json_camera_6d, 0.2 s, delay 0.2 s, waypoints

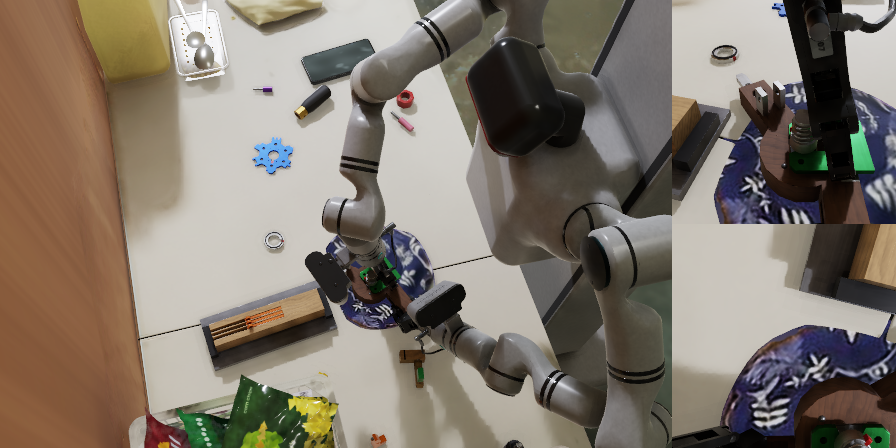R 86 90 1454, 21 31 93, -57 -73 37, 52. L 130 155 1450, -41 -20 89, 82 -51 26, 29. Camera 1385, 0 -45 -89
{"right": {"position": [0.086, 0.090, 1.454], "rotation": [-0.797, 0.604, -0.026, -0.568, -0.734, 0.373], "gripper": 0.052}, "left": {"position": [0.130, 0.155, 1.450], "rotation": [-0.404, -0.835, -0.373, 0.818, -0.512, 0.261], "gripper": 0.029}}

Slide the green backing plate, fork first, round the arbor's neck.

{"right": {"position": [0.079, 0.095, 1.451], "rotation": [-0.793, 0.609, -0.024, -0.572, -0.730, 0.375], "gripper": 0.010}, "left": {"position": [0.130, 0.155, 1.450], "rotation": [-0.403, -0.838, -0.368, 0.820, -0.509, 0.261], "gripper": 0.000}}
